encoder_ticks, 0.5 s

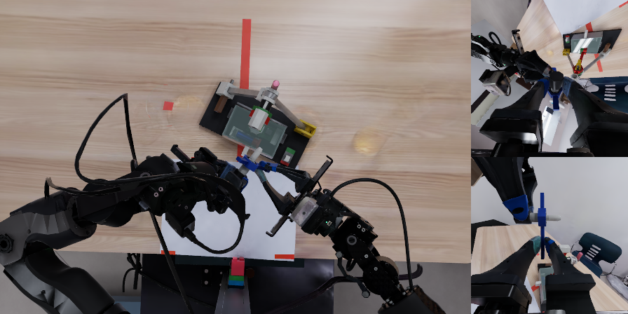R joints -5 47 -27 112 20 16 17, 269 -21 306, 56 83 9, 80 -56 23, 5. L joints -84 -47 70 115 71 -30 -70, 251 17 334, 10 -53 -84, 60 70 -38, 22. Camera 222 20 1209, 7 0 -100, 4 -100 0
1995,2579,1736,3322,2272,2225,2247,5,1096,1510,2843,3358,2860,1712,1251,22

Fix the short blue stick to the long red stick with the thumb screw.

1971,2574,1727,3341,2256,2203,2243,0,1096,1510,2843,3358,2860,1712,1251,0
